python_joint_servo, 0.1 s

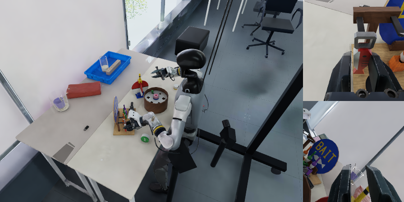R joints -21 -65 39 21 36 -76 21, 272 -137 198, 43 85 29, 53 -50 69, 17. L joints -2 58 -17 -36 -75 15 64, 296 233 86, 84 32 -44, 36 -93 1, 18. Camera -102 813 966, 26 -66 -70, -93 -38 1
right.servo_j([-0.374, -1.141, 0.677, 0.367, 0.625, -1.323, 0.368])
right.gripper.move(0.017)
left.servo_j([-0.035, 1.009, -0.293, -0.637, -1.305, 0.257, 1.109])
left.gripper.move(0.018)

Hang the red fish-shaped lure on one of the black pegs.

right.gripper.move(0.018)
left.servo_j([-0.062, 1.007, -0.289, -0.596, -1.324, 0.265, 1.088])
left.gripper.move(0.000)
